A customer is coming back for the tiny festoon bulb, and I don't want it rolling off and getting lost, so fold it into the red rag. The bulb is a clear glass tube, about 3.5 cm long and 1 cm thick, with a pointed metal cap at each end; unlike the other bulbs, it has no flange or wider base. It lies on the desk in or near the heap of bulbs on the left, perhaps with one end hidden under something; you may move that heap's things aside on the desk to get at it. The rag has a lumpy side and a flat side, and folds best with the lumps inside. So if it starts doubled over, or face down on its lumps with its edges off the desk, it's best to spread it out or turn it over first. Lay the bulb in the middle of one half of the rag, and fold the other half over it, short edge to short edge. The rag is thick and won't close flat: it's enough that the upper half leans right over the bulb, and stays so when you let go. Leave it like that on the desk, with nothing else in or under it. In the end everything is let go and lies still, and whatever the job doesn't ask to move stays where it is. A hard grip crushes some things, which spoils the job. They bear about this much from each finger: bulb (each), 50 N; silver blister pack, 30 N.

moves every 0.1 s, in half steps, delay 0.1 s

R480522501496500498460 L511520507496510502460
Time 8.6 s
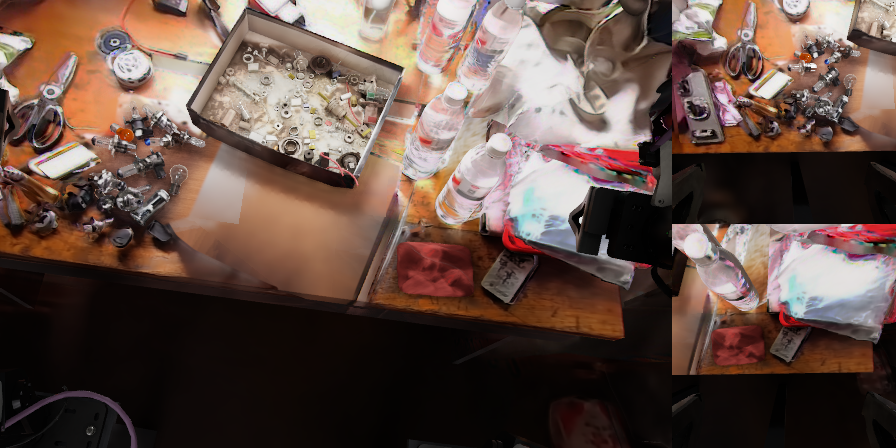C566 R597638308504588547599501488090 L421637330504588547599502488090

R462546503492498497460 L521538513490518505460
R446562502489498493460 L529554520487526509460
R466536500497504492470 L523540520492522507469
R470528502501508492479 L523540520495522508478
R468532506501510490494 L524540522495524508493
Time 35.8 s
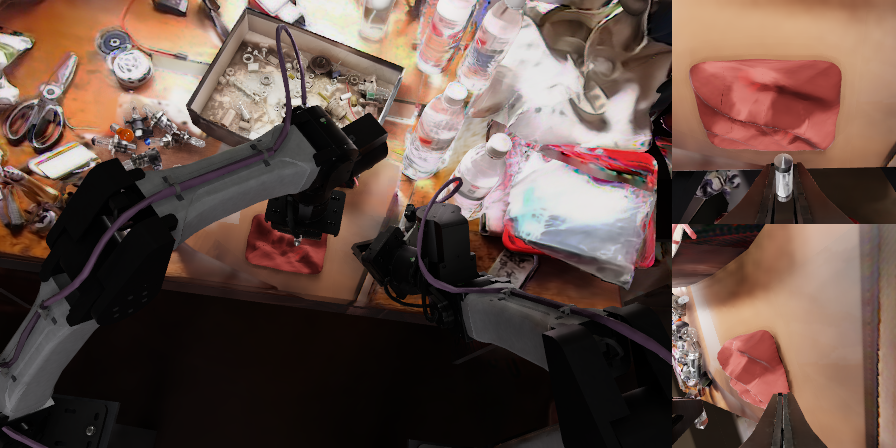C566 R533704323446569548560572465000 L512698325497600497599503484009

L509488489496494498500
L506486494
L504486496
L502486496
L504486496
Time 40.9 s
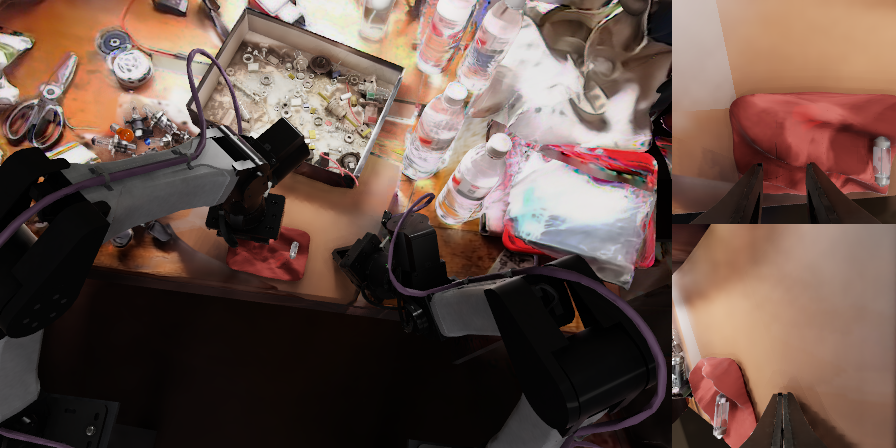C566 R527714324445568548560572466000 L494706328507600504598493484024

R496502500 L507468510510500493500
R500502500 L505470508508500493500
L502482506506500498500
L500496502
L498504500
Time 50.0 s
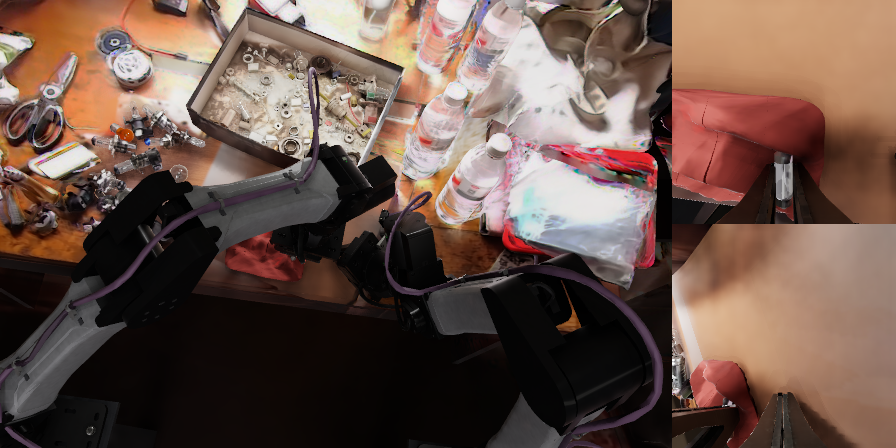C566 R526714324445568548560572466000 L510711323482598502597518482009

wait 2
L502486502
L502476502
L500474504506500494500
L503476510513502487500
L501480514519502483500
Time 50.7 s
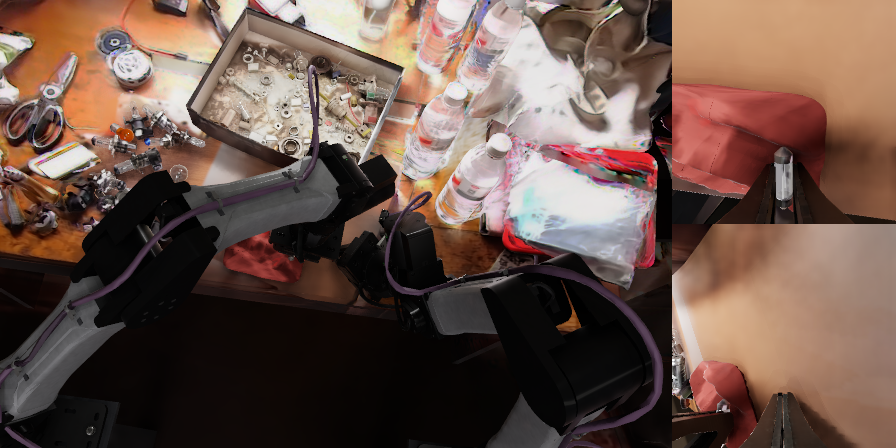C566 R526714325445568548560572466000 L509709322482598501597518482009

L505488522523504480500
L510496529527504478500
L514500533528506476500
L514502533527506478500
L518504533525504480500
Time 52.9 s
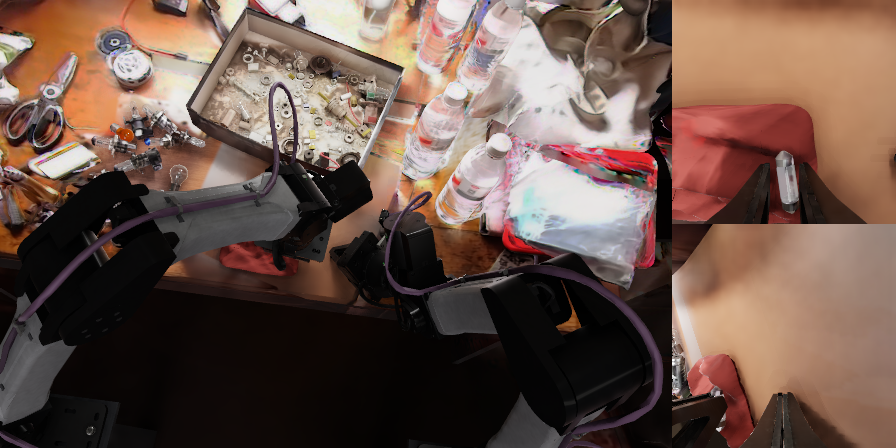C566 R526714325445568548560572465000 L508710326497598520598507480016

L502442500
L502424502502500498508
L498412502502500498508
L466432500497500492505
L436456500491500489500
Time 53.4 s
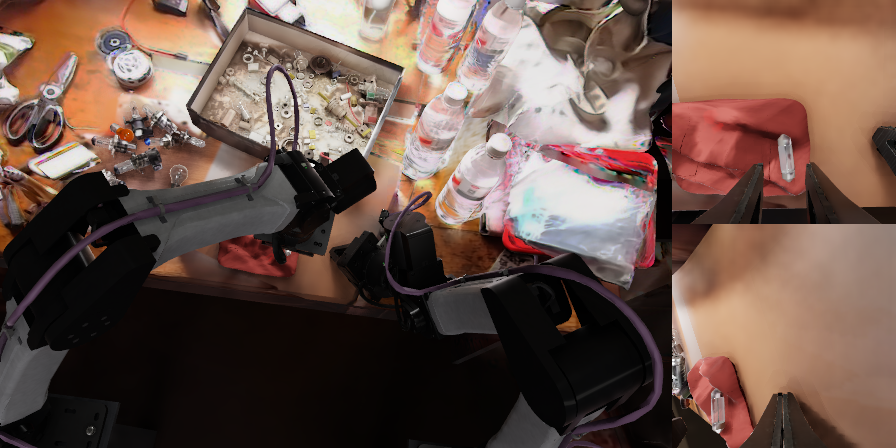C566 R526714325445568548560572465000 L508700327499598521598506480023

L428478499489500489500
L438496498487500487500
L460504497489504485500
L468508494489506483500
L478502496491506483500
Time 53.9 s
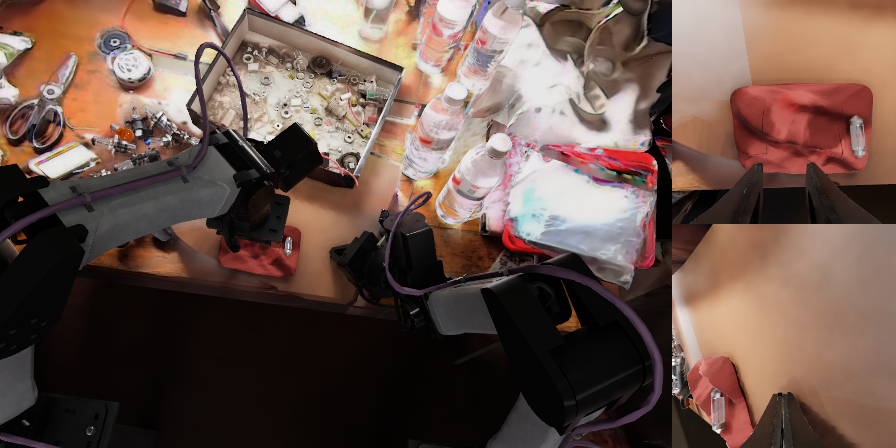C566 R526714325445568548560572465000 L491699327501599514598501482024

L486502501493504482500
L496504500495506484500
L502506498495506488500
L502506498495504488500
L502504500497504490500
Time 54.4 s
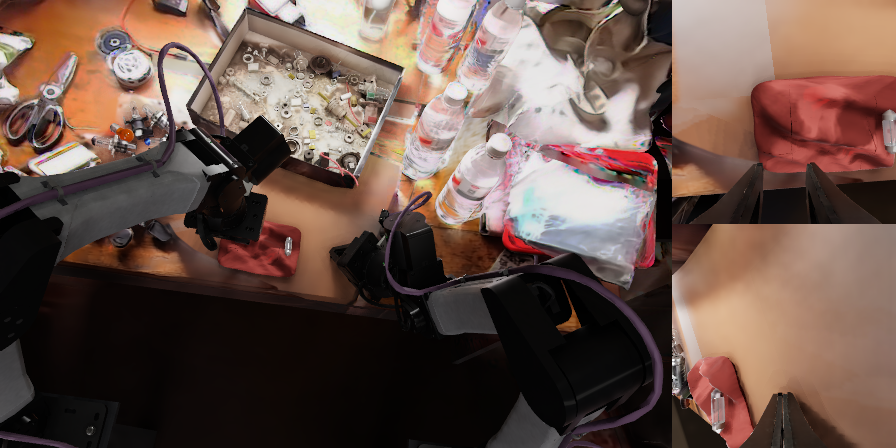C566 R526714325445568548560572465000 L487701327506599511598496481024

L500504500497502490500
L500504500497502490500
L504500500497502490500
L508496499497502490500
L512494499497502492500
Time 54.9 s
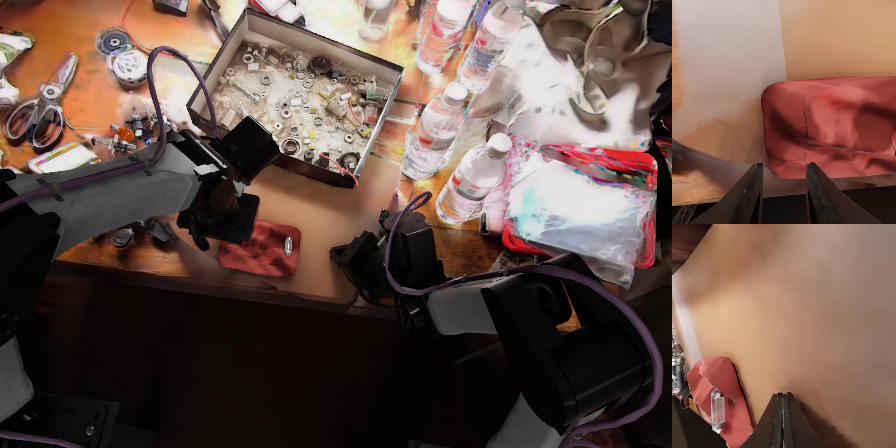C566 R526714325445568548560572465000 L484703328507599511598495481024

L512492497497502492500
L510492497497502492500
L510492497497502492500
L508494497
L506496498
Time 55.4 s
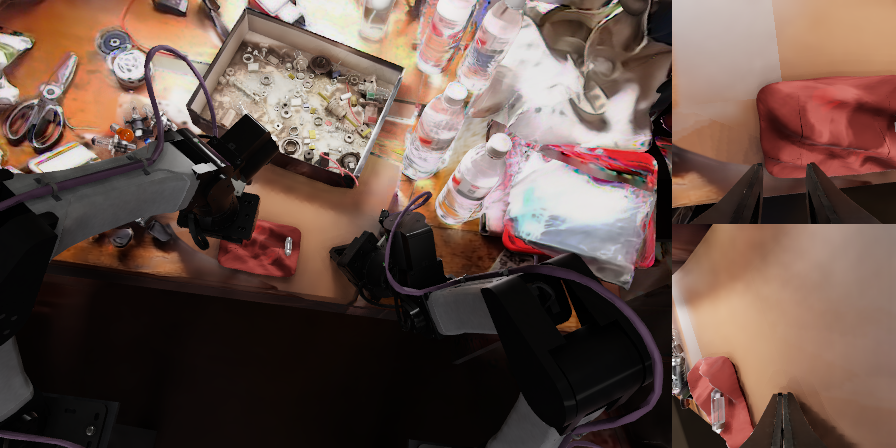C566 R526714325445568548560572465000 L485702327509599510598493480024

L504498498
hold
hold
hold
R500480498 L490520503500496496500
R498456498 L482540505499494488500
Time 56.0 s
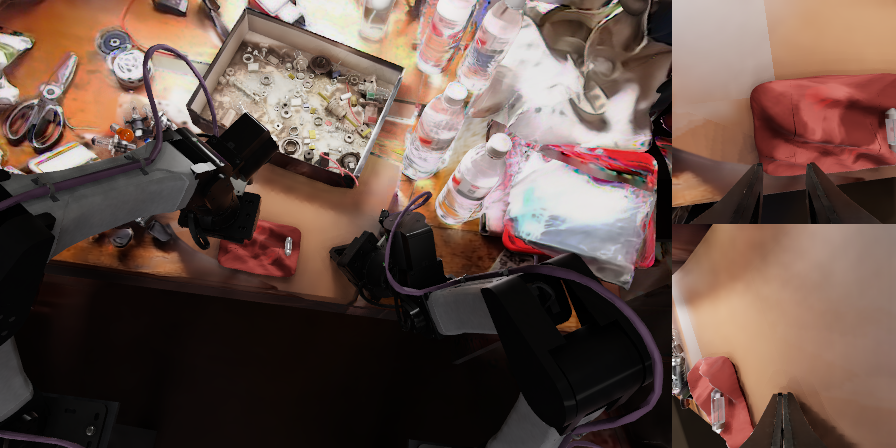C566 R526714324445568548560572465000 L486702327511599509598491480024

R494454496493490488500 L476556508497492484500
R486454503491480481500 L481556511499492482500
R477458512490472475500 L499540516503496484500
R478468503488466471500 L511532513503500488500
R483480491484464467500 L515530509503502492500
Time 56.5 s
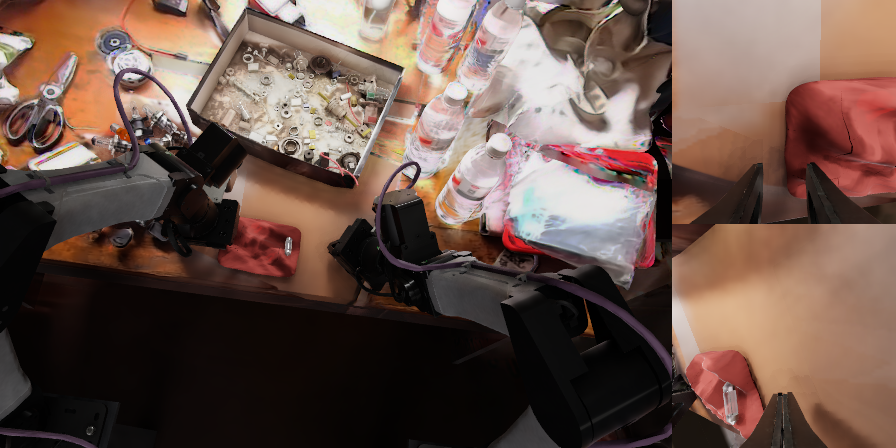C566 R524709325450578538569562464000 L480711327518598508598484486024

R487490485480462465500 L510534505
R489498483477462463500 L504534498
R491502481477462463500 L502530496
R491500481477462463500 L500526496494502502500
R491498485477462463500 L500526494494502504500
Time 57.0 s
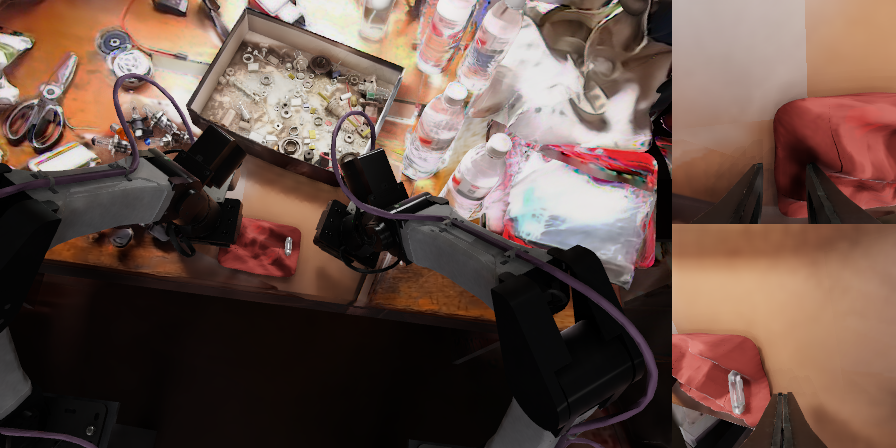C566 R519707325464592515589539475000 L482712329522597511597480485024

R489502487484470473500 L498526494494502504500
R491506487489480483500 L498520494494500504500
R493508486493488490500 L496516494496500504500
R488504497498492496500 L496514494496500504495
R483502509504494500500 L496512494496500504495
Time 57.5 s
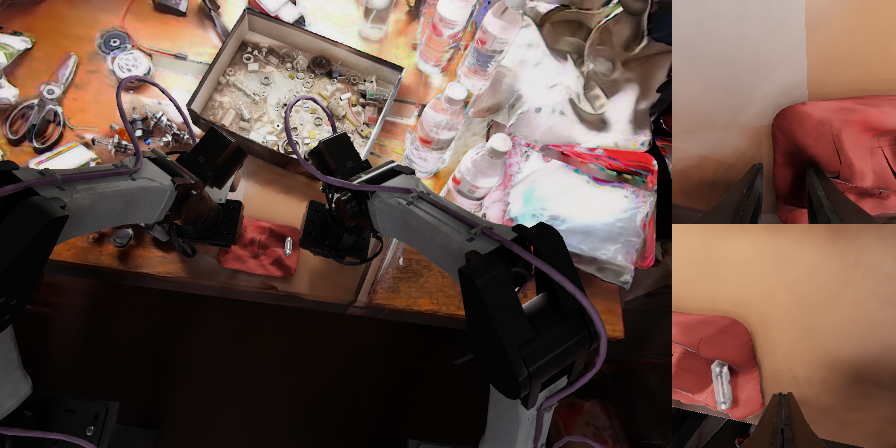C566 R518710322476597502595524483000 L482713329522597510597480485022

R477500516506496504500 L496514494496500504495
R475500518506496506500 L494512494496500504495
R477496518506498506500 L494512494496500504495
R481492517508498505500 L492512495496500506495
R483488517509498507500 L492512495496500506495
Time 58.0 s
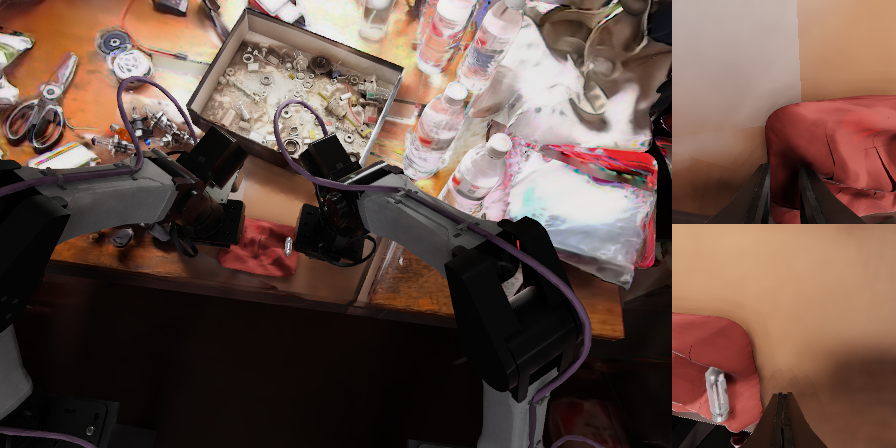C566 R516712322477597501596523484000 L483714329523597510596478485015

R485488517509500507500 L491512493496500506495
R485488517509500507500 L491512493496500506495
R487488517507500508500 L491510493496500506495
R487488515506500506500 L491510493496500504495
R489490513506500506500 L493510492496500504495
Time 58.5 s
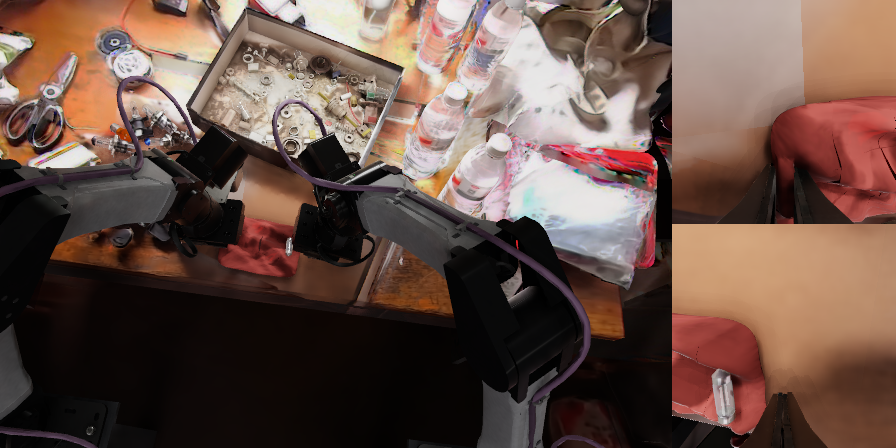C566 R516711323476597502596524485000 L483714329523597510597479485009

R491490511504500504500 L493510492496500504495
R494492506 L493510492496500506508
R496492504 L493510492496500506500
R498496500 L493510492496500504500
L491510493496500504500
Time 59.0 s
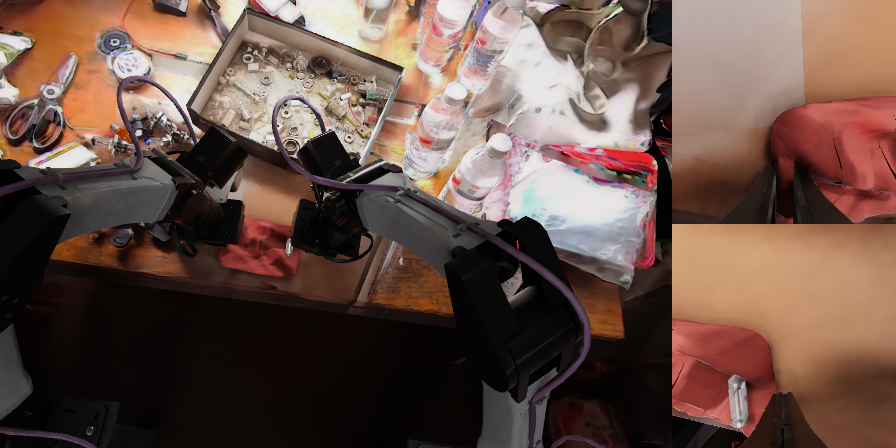C566 R515711324475597504596525485000 L483714329523597510597479485008

L491510493496500504500
L493510492496500504500
R492496497 L493510492496500504500
R482496495 L493510492496500506500
R476494496 L491510493496500506500
R476496496 L491510493496500506500
R484502497 L493510492
R490508497 L493510492
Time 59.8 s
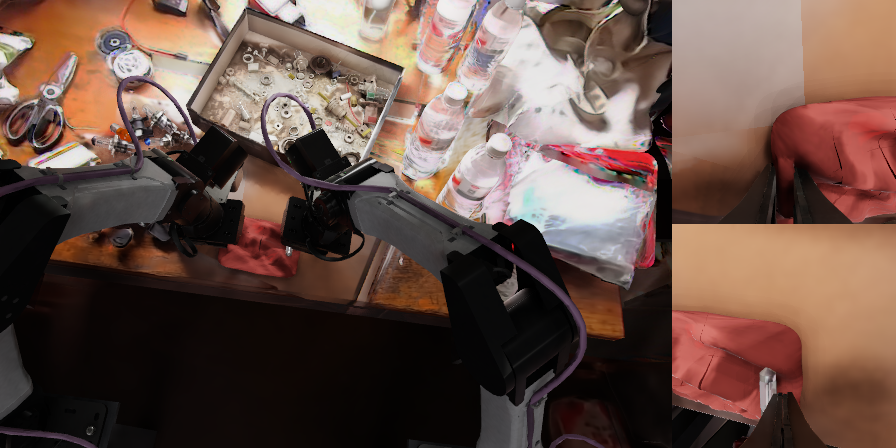C566 R510708325473596506595528487000 L483714329523597510597479485009

R492514497496502496500 L493510492
R494518494494502496500 L492510495
R492520495494502494500 L493510492
R492518497494502494500 L493510492
R496516496496502494500 L493510492
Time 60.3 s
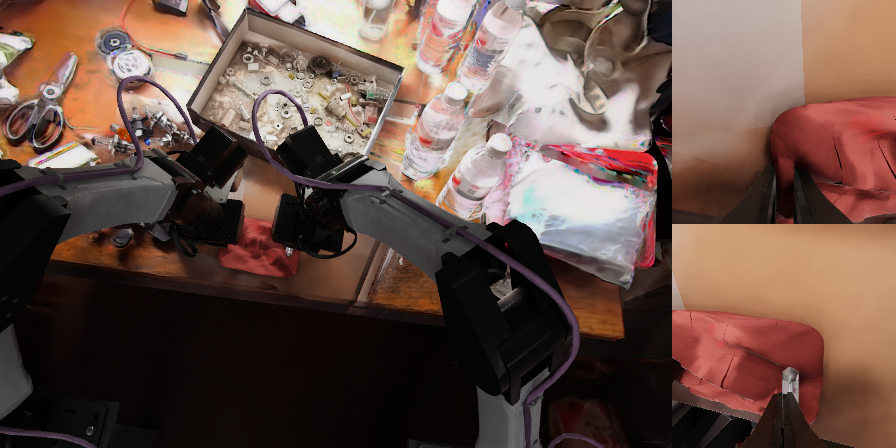C566 R507707325472596506595528487000 L483714329523597510597479485009

R502518494496502494500 L492510495
R508518493494502494500 L492510495
R510518493494502494500 L493510492
R510518493496502494500 L493510492
R508518495496502494500 L493510492
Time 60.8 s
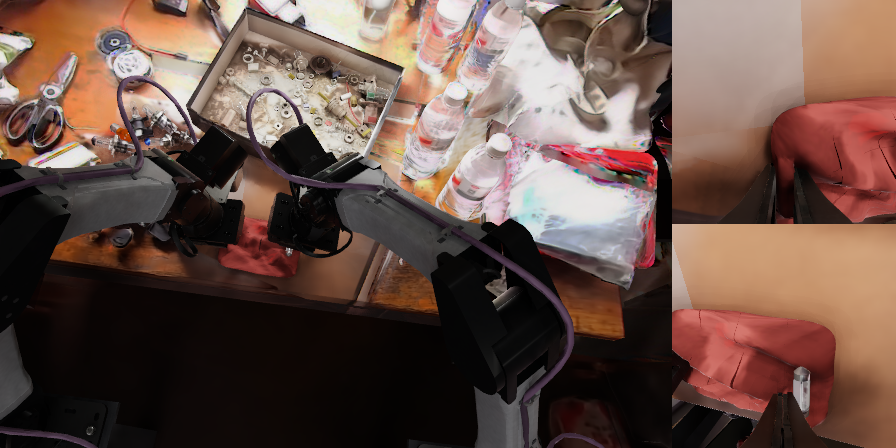C566 R506707325473596506595528487000 L483714329523597510597479485009

R508518495496502496500 L493510492
R506514496 L493510492
R504506498 L493510492
L491510493
L491510493
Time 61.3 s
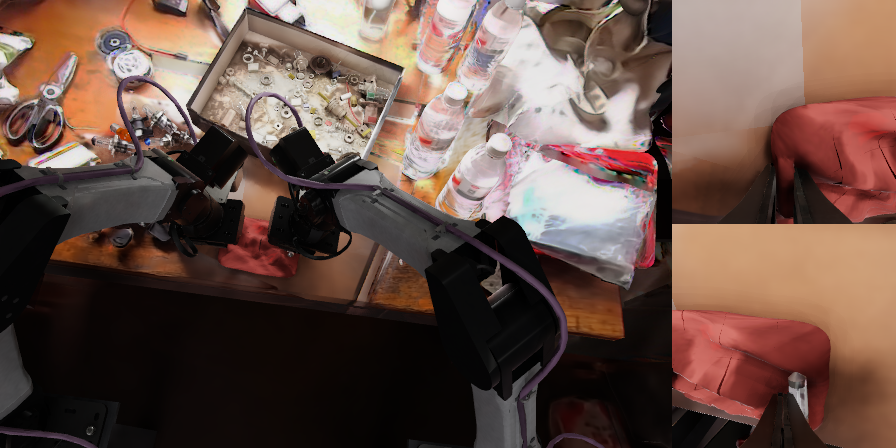C566 R506709325474596504595526486000 L483714329523597510597479485009

R502490500 L491510493
R502480502 L493510492
R502480502 L493510492
R498480506 L493510492
R512484503 L491510493
R526484502 L491510493
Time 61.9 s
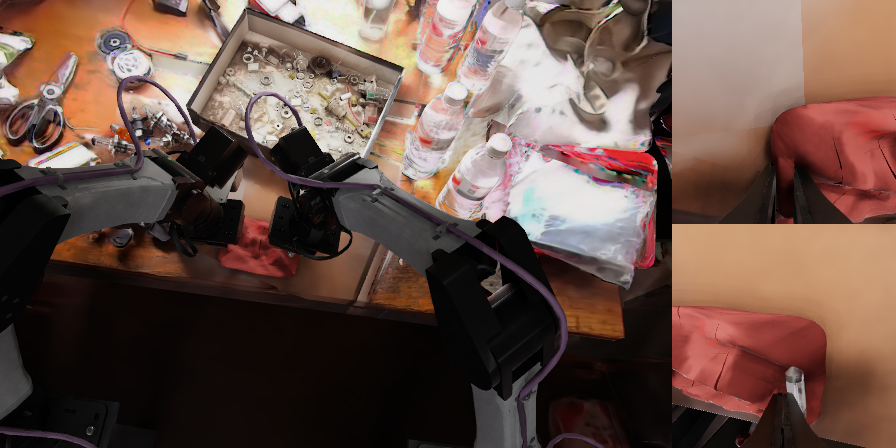C566 R507709324475597502596525486000 L483714329523597510597479485009

R536486500 L491510493
R544484499 L493510492
R528484506508498503500 L493510492
R522492506508498501500 L491510493
R512502505506496502500 L492510495
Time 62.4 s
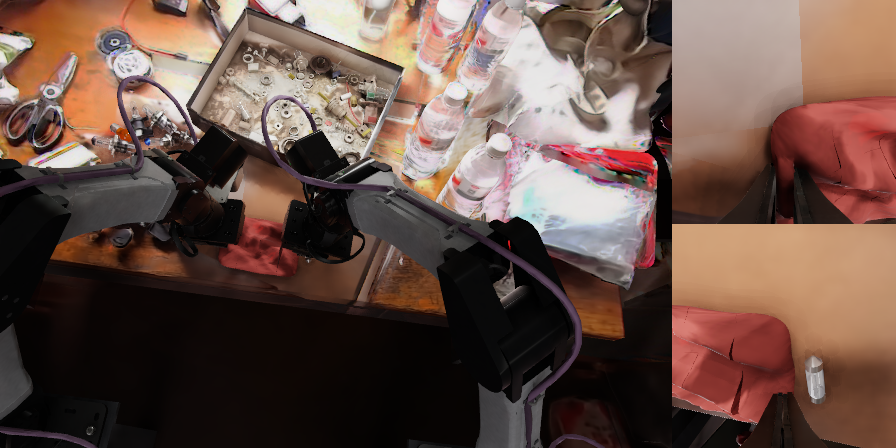C566 R513711323475597501596524483000 L483714329523597510596479485009

R504504506506496504500 L492510495
R501500508508496503500 L492510495
R501498508506496504500 L492510495
R495496508506496502500 L492510495
R489494509506496502500 L494510494
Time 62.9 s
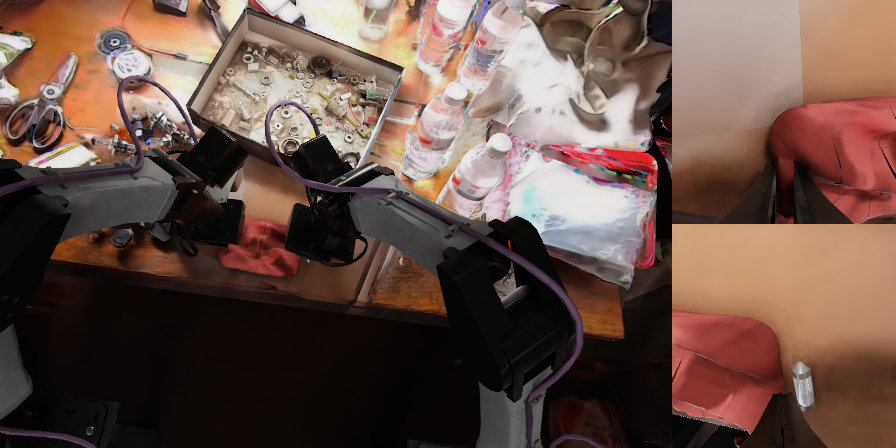C566 R513712323475597502596525484000 L483714329523597510596479485009

R483494509506496502500 L494510494
R481494513506498502500 L492510495
R477492514504498502500 L492510497
R477494512 L492510497
R478494507 L492510495
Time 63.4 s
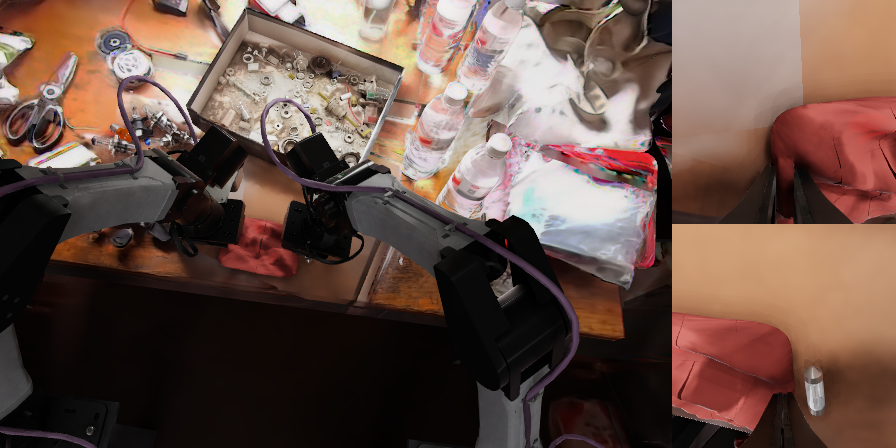C566 R511711324475597503596526485000 L483714329523597510597479485009

R480496503 L494510494
R480496503 L492510495
R482496503 L492510495
R488498503 L492510495
R492498503 L494510494
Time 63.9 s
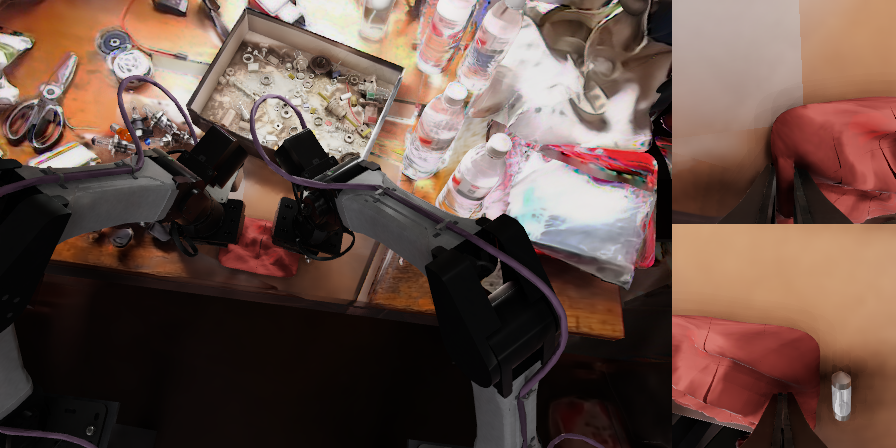C566 R508711325474597503595526485000 L483714329523597510597479485009

R494498502 L492510495
R494498502 L492510495
R494498502 L492510495
R494498502 L492510495
R496498502 L492510495
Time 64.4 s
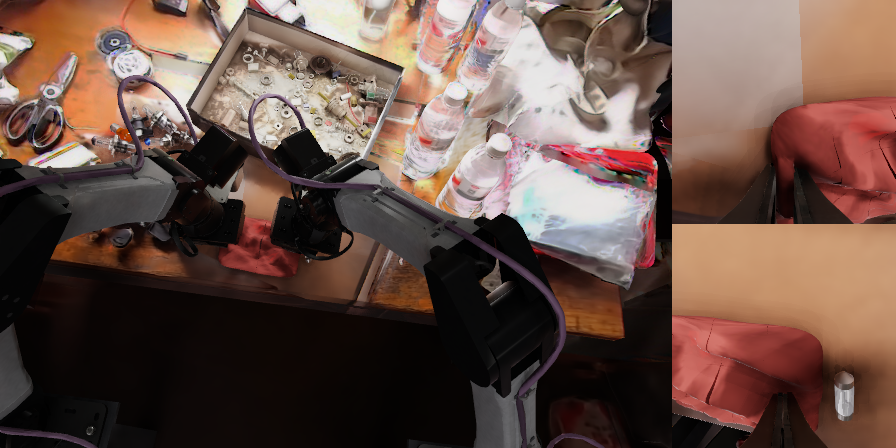C566 R507711325475597503595526485000 L483714329523597510597479485009

L492510495
L492510495
L492510495
R502488500 L492510495
R506476500 L494510494
R516472497504494496517 L494510494
R526470494505488492517 L492510495
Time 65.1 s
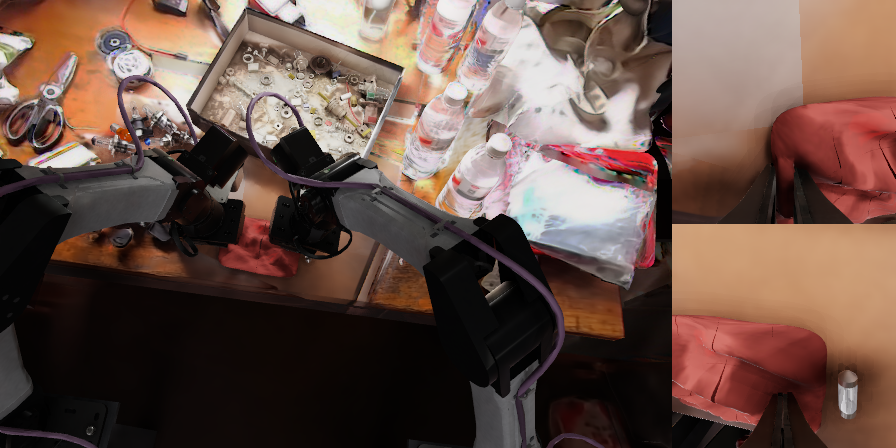C566 R507710325475597503596525485005 L483714329523597510597479485009

R534472494509484489512 L492510495
R538470495511484487500 L492510495
R542474493509484485500 L492510495
R534480492507488489500 L492510495
R530482492505488492500 L492510495
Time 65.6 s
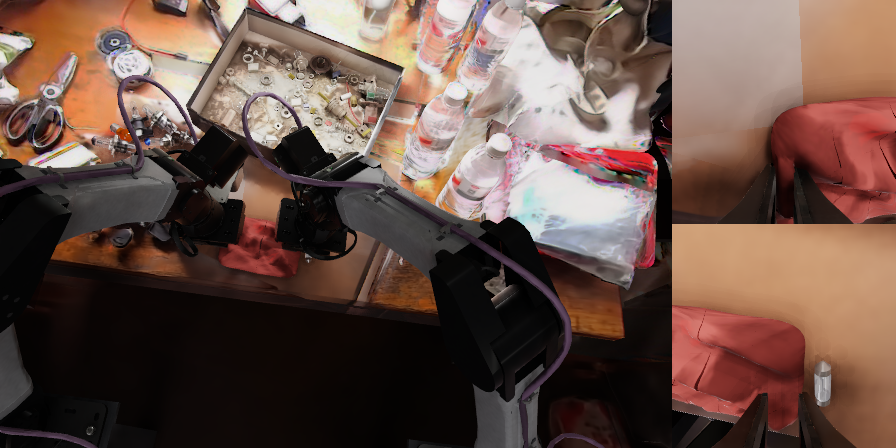C566 R511709324482598504598518493017 L483714329523597510597479485009

R530480492508488493500 L492510495
R530476494508488493500 L492510495
R530476494507488491500 L492510495
R524476496508490493500 L492510495
R520478497506492498500 L492510495
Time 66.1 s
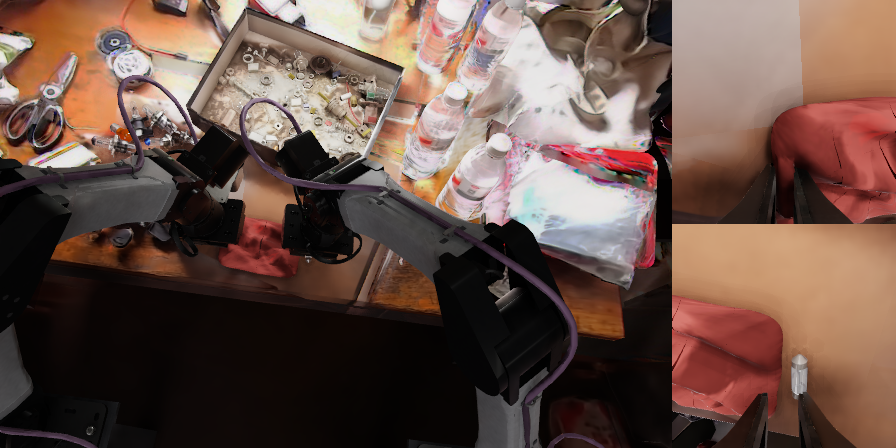C566 R514709323487599505599513499017 L483714329523597510597479485009

R516480497506494500500 L492510495
R512480497504496500500 L492510495
R510480497504496502500 L494510494
R510478497 L494510494
R508482497 L492510495
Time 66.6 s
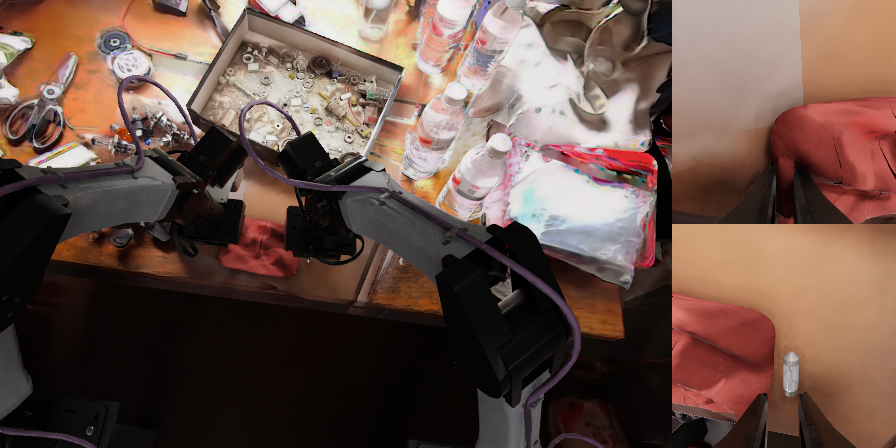C566 R515708322488599505599512501017 L483714329523597510597479485009

R506488502 L492510495
R504498502 L492510495
R504504500 L492510495
R502504498 L492510495
L492510495
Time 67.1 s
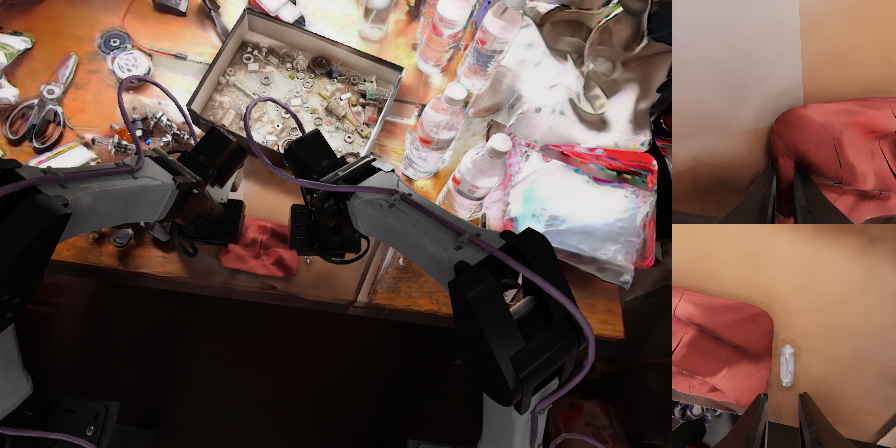C566 R516706323487599507599513502017 L483714329523597510597479485009

L492510495
L492510495
L492510495
R498516502500502500500 L492510495
R498526502500504500500 L492510495
R498532502 L492510495
R498536504 L492510495
R496538504500506500500 L492510495
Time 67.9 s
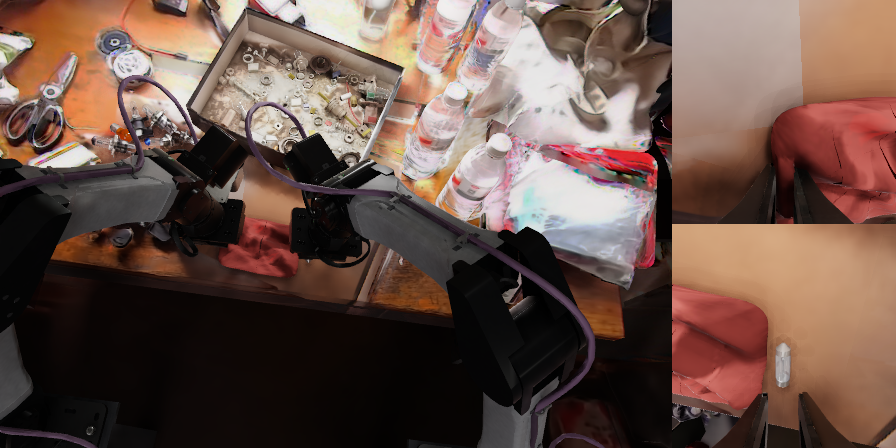C566 R516707322486599507599513502017 L483714329523597510597479485009

R498542504498506498500 L492510495
R500538502498506498500 L494510494
R498538502498506498500 L494510494
R500538502 L492510495
R500540502 L492510495
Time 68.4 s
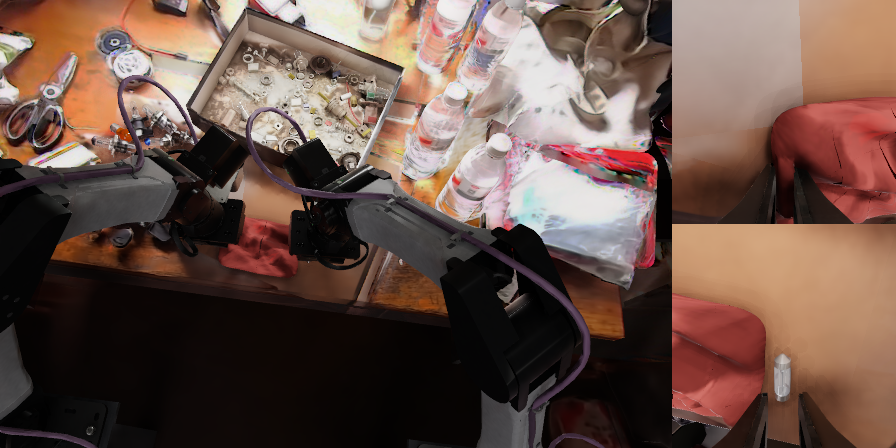C566 R516711322486599508599514502017 L483714329523597510597479485009

R500536500 L492510495
R500530500 L492510495
R500524500498504496495 L492510495
R500524500498504496495 L492510495
R500524500498504496495 L494510494
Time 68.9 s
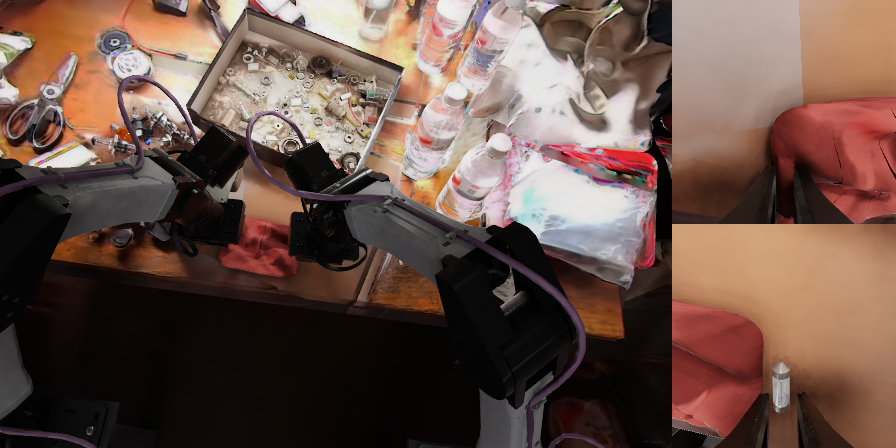C566 R516712322486599508599514501014 L483714329523597510597479485009

R500524500496504498495 L492510495
R500520500 L492510495
R502516498 L492510495
R502516498 L492510495
R502516498 L492510495
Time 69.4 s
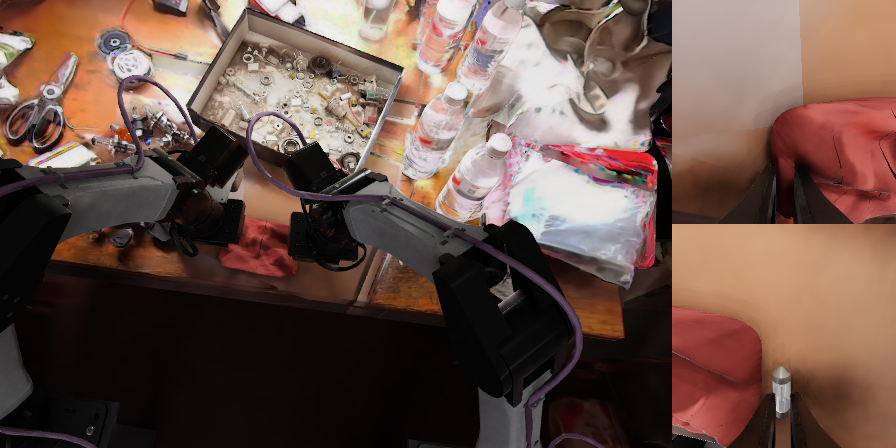C566 R516713323486599508599514500008 L483714329523597510597479485009

R502516498 L492510495
R502516498 L494510494
R502516498 L492510495
R502516498 L492510495
R502516498 L492510495
R502516498 L492510495
R502516498 L492510495
R502516498 L492510495
R502516498498500496506 L492510495
R504516500498500496506 L492510495
R504516500498500496505 L494510494
R502506500 L494510494
R500500500 L492510495
R500500500500500500500 L492510495
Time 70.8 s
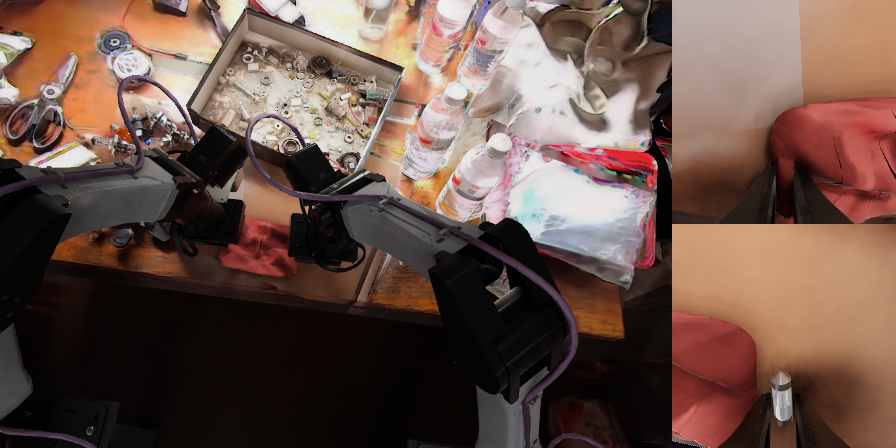C566 R516714323487599507599513499013 L483714329523597510597479485009

L492510495
L492510495
R500500500500500500495 L492510495
R500500500500500500495 L492510495
L492510495
L492510495
L492510495
L494510494
L492510495
L492510495
L492510495
L492510495
L492510495
L492510495
L492510495
L492510495
R498484500 L492510495
R498470500 L494510494
R498454500 L494510494
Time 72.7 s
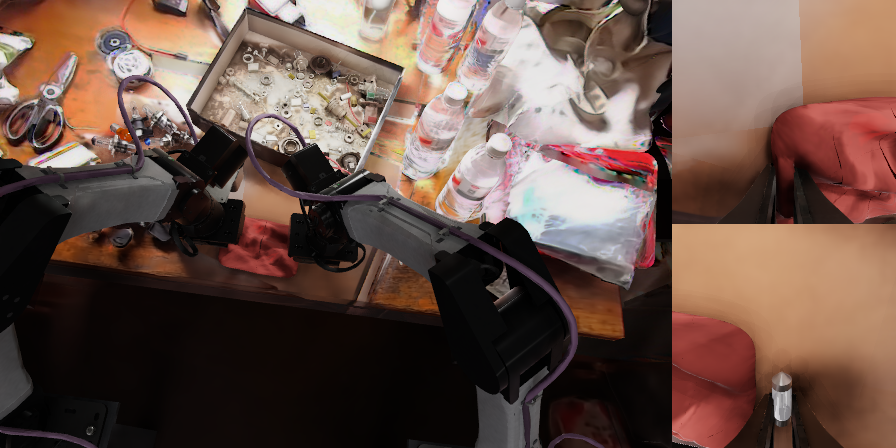C566 R517714323487599507599513499009 L483714329523597510597479485009

R498440502 L494510494
R488436507500502504500 L492510495
R479434509501504508500 L492510495
R465442514501508512500 L492510495
R461456515499510514500 L492510495
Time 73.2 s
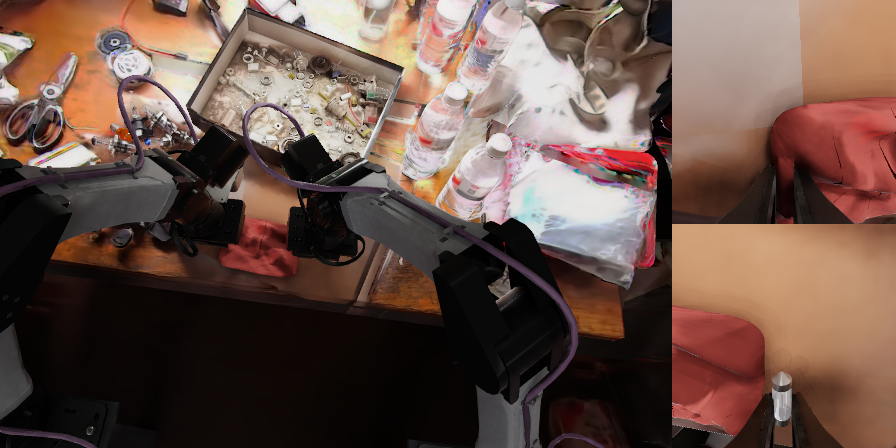C566 R515709324487599506599513497009 L483714329523597510597479485009

R455470509497512516500 L492510495
R454480505495512514500 L492510495
R462490501493508511500 L492510495
R464492500495508510500 L492510495
R468492502495508510500 L492510495
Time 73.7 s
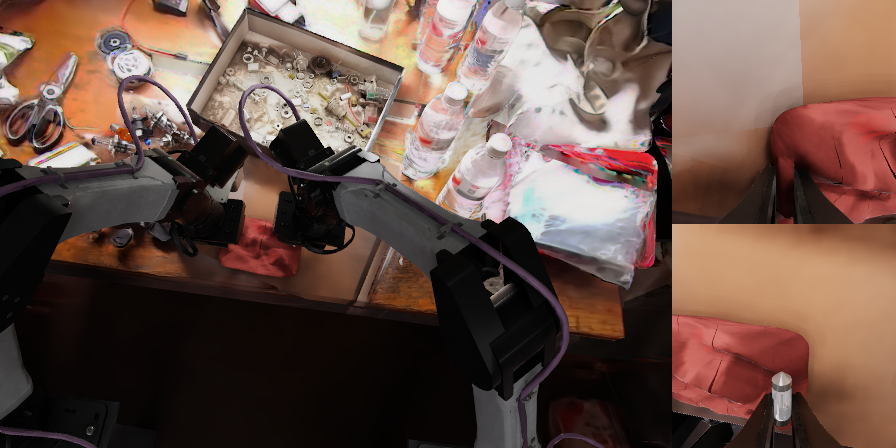C566 R509707326481598506598519491009 L483714329523597510597479485009

R468490502497506510500 L492510495
R468490502497506510500 L492510495
R474494502497504508500 L492510495
R476498502499502508500 L492510495
R478500503500500506500 L492510495
